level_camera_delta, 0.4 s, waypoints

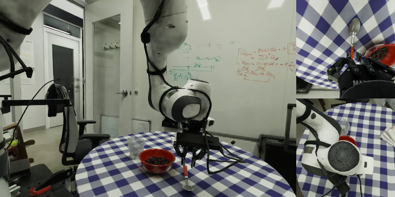R 169 317 600, -1 98 21, -98 -6 20, 29. Camera 374, 0 9 100, 100 -2 0

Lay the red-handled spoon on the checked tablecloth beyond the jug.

R499541499500497500499
